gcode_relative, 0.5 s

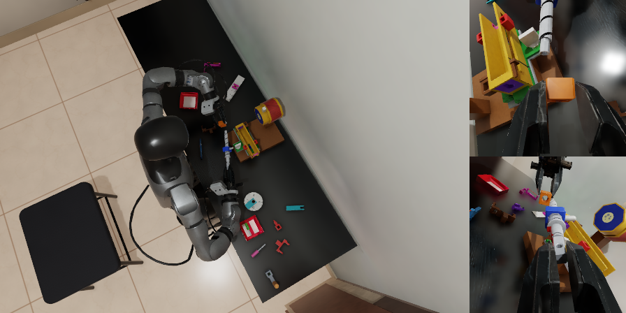R 185 -59 125, 38 93 -2, 74 -29 60, 10. L 241 127 125, 0 -79 -62, -87 30 -38, 24. Camera 87 -322 1257, 12 25 -96, 90 -44 0

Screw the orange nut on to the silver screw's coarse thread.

T1 G91 G1 X0.0 Y0.0 Z0.0 A0.0 B0.0 C0.0 S0.0
T2 G91 G1 X-1.3 Y-10.8 Z0.9 A0.3 B-0.6 C-1.2 S0.0
